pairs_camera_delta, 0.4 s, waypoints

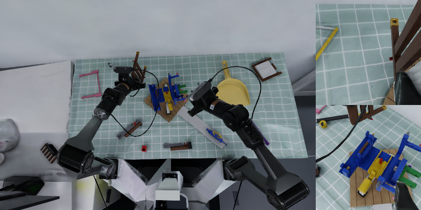R 135 -38 796, -49 -33 81, 72 -68 16, 22. L -105 -122 949, 29 -40 87, 96 10 -27, 15. Camera 1062, -6 -30 -95

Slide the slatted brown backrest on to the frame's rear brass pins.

R: position x=+0 y=+0 z=+0 rotation rx=+0.1 ry=+0.0 rz=+0.0 grip=+1 | L: position x=-19 y=+11 z=+7 rotation rx=+8.0 ry=-11.4 rz=+16.1 grip=-15
